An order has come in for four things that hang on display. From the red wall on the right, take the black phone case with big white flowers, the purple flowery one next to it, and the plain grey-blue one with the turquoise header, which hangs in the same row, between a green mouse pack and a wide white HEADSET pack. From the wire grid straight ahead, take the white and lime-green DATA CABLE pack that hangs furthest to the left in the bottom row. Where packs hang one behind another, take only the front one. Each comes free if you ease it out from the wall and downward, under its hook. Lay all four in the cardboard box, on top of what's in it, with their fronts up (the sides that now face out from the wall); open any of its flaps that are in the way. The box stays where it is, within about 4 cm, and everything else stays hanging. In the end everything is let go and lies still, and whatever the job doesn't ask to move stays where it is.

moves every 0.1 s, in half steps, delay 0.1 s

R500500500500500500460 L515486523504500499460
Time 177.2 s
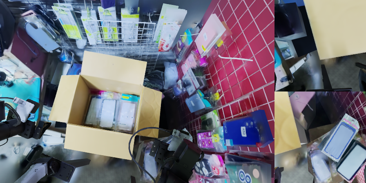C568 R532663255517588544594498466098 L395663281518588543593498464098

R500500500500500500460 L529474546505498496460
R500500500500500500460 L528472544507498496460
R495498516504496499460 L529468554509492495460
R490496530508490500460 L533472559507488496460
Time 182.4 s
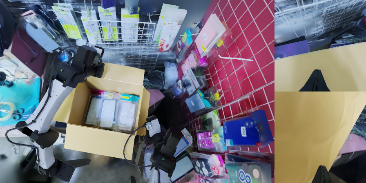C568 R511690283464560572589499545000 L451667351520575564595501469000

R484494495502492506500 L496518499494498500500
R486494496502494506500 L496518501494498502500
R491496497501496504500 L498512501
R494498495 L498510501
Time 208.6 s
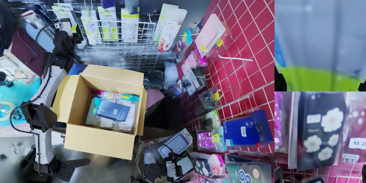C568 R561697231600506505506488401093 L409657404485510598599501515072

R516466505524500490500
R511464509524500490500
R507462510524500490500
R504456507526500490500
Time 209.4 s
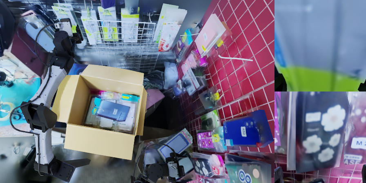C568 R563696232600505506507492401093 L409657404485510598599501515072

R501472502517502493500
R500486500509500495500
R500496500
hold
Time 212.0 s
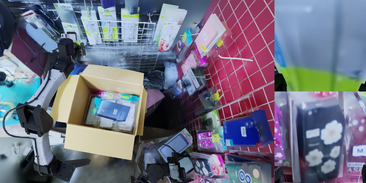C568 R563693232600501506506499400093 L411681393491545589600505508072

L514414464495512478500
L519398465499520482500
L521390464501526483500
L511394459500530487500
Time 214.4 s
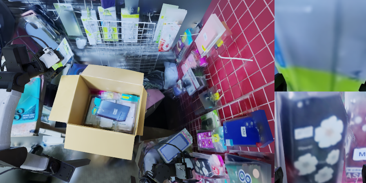C568 R571695231600504504504496400093 L405655350533561572559546434072

R525486513507496496500 L501400496532510509500
R521486513507496496500 L499402498531508507500
R517486514507496496500 L501416502528506504500
R517484514507498496500 L501416502528506502500
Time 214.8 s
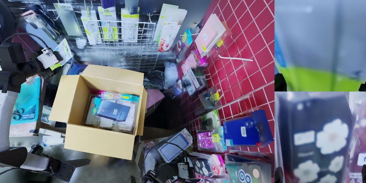C568 R574696232600504505505496400093 L406651348534560572552552432072

R518484511507498496500 L499414504530504501500
R522486510507498496500 L500412506529504499500
R522488510507498496500 L500412506529504499500
R518488511507498496500 L500416508529502498500
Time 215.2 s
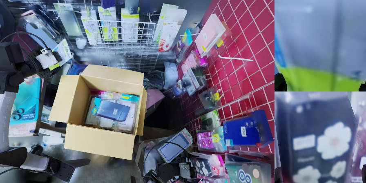C568 R576696232600504505505496400093 L406647347534559573549555432072

R512484513507498496500 L499426511527502498500
R509482510506498494500 L499436511524500497500
R509484508506498494500 L500436513524500497500
R507484508507498496500 L500434513524500495500
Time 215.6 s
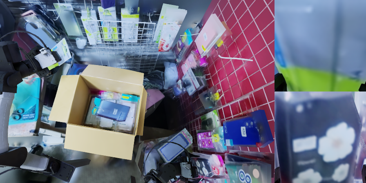C568 R576695232600504505505496400093 L406646347534559573548556433072

R507486508505498496500 L500434513524500495500
R506488506505500496500 L500440513522500495500
R504492505 L500456513518498497500
L500472508511498496500
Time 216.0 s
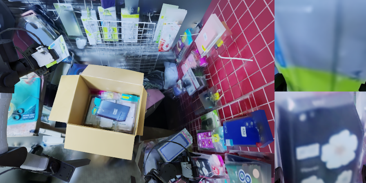C568 R577694233600502506506498400093 L406641348535553577548561436072

L500482506508498498500
L501488502
L500492500
L499496498
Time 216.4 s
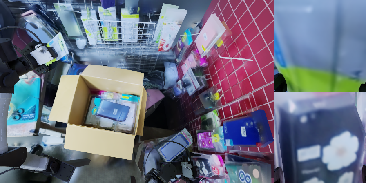C568 R577694234600502506506499400093 L406639349535550579549562439072

L501498496
L499498496
L501498496
hold
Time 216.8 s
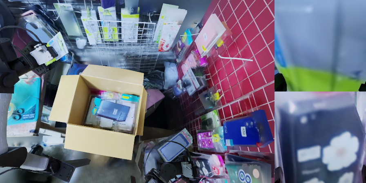C568 R577694234600502506506499400093 L406638349535550579549562439072

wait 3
L500504500
L500504500
L498504501
L498504501
L498504501
hold
R499500498500500500494 L523508480494502506500
R499500498500500500494 L547512463487504512500
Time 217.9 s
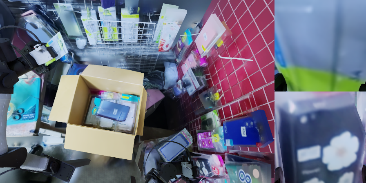C568 R577694234600502506506499400091 L405638349534550579549562439072

R500500500500500500489 L541510464489504512500
R500500500500500500489 L547508454488504514500
R500500500500500500489 L541512448484502517500
R500500500500498500489 L548516439482500522500
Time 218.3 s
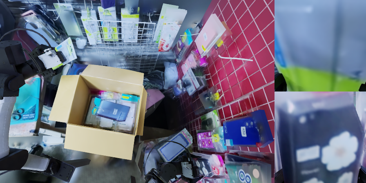C568 R577694233600502505505499400076 L415640343534557575543561434072

R501500502500498500489 L535514452484500517500
R501500502500498500489 L531520451482500518500
R501500502500498500489 L530526449481498520500
R499500502500498500489 L543528441480500523500
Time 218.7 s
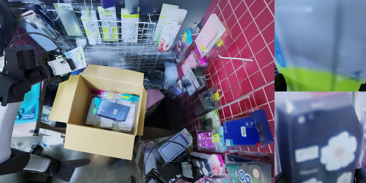C568 R577694233600502505505499400070 L423640334531564570536561429072

R499500502500498500494 L538528455482500518500
R499500502500498500494 L533536458482500518500
R499500502500498500494 L536542462481500520500
R499500502500498500504 L549544456480502523500
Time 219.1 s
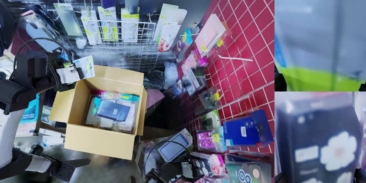C568 R577694233600502505505499400070 L431641326528570566528560425072

L542538466482502518500
L539548469482502518500
L540558467479504521500
L552562463480506525500
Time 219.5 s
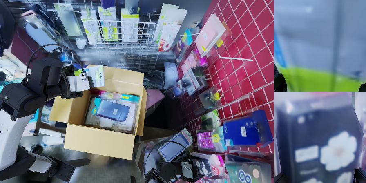C568 R577694233600502505505499400070 L439642319527574562521558421072

L544556474481506520500
L537566476482506522500
L533572477480506525500
L540584473477508528500
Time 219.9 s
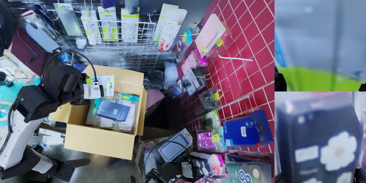C568 R577694233600502505505499400070 L447648313524580555511554417072

L533578479478508525500
L524590484477506528500
L516596485476506530500
L518606482474506533500
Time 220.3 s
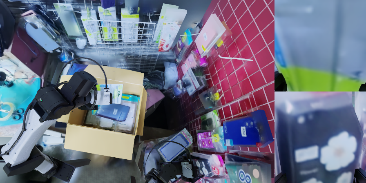C568 R577694233600502505505499400070 L453657309520586547502548412072

L516618483471506536500
L507624483469506537500
L497622484471504536500
L504618486475502535500
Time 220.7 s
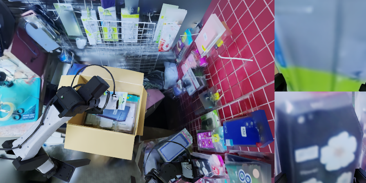C568 R577694233600502505505499400070 L456669307511592537493538408072

L517614488476504532500
L523598493481504527500
L517592495484502522500
L509582495487500519500
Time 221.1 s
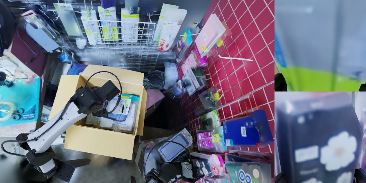C568 R577694233600502505505499400070 L460684305501596528487528405072

L505570496490500516500
L502566499491500513500
L500566500493500512500
L496562499493500512500
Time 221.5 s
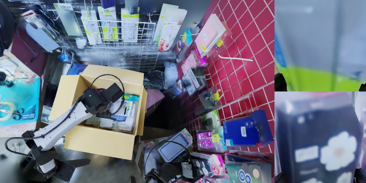C568 R577694233600502505505499400070 L461690305498597526486525404072

L496552499495500510500
L496544499494500508500
L493542498494500508500
L493540498494500508500
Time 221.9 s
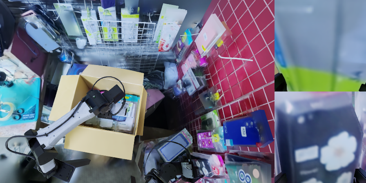C568 R577694233600502505505499400070 L461695306498597526486525404072

L493540496495500510500
L492534494496500507500
L490530495494500508500
L488524493495500510500
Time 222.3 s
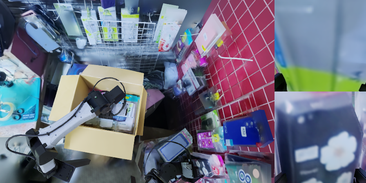C568 R577694233600502505505499400070 L461698306497597525486525404072

L490516495496500507500
L490516495496500507500
L488516493496500507500
L488514493496500507500
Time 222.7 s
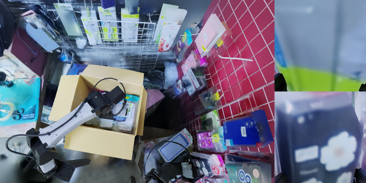C568 R577694233600502505505499400070 L461699306497597525486525404072

L490512495496500507500
L495506497
L496506499
L498506499
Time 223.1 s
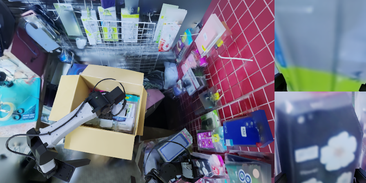C568 R577694233600502505505499400070 L461699305496597525486524404072

L498506499
L500506500
hold
hold
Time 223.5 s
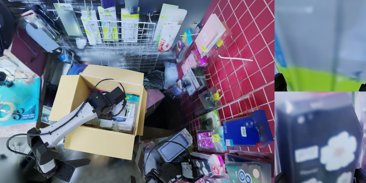C568 R577694233600502505505499400070 L460700305494597524485523404072

hold
hold
hold
R495510504 L502500499500500500519
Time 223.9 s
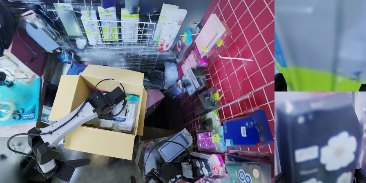C568 R577694233600502505505499400070 L460700305494597524485523404072

R489520505 L502500499500500500519
R484528509 L500502500499500498513
R477538513499500504500 L499506496
R466548519497500509500 L499506496
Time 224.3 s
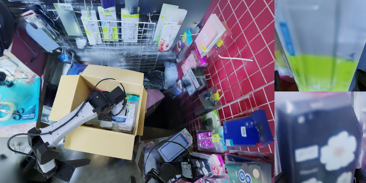C568 R577693233600499504504500400070 L460699306494597525485524404090

R458560525496498516500 L501506496
R449568532496496522500 L500476494
R445576538494492527500 L501444491
R455576537494488527500 L500444492
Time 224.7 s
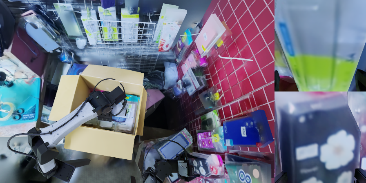C568 R572693236600498501501505400070 L460698306494597524485523404090

R454576529486488529500 L498436492
R461546502493502525500 L490440486499498502500
R454524493496504522500 L488442493503494495500
R451514490498506521500 L485450498507490488500
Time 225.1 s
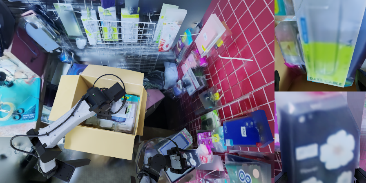C568 R563701243598513514515500401070 L461688306497596526486526404090

R454508487487504519500 L473456500510482478500
R455502489478500517500 L468442504517476468500
R455488495470490511500 L454416506521466458500
R456476501462482505500 L447402506522460456500
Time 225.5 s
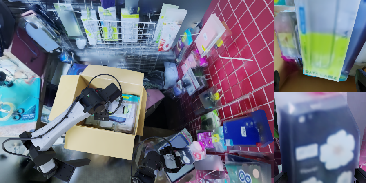C568 R556700245596521521521498402070 L457687304499597526494526404090

R472484496468488504500 L466422504516468464500
R476482503465484500500 L469426501515468466500
R474480510462478499500 L466428500513466467500
R478478509470482497500 L471440501512472471500
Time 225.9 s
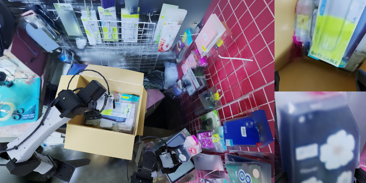C568 R550697247591527530535485408070 L449676304509594533516532407090

R476466516472476496500 L460426498515468468500
R471462521469472495500 L453420491516466464500
R463448530465464496500 L440418489517460459500
R459436536465460496500 L431416486518456457500
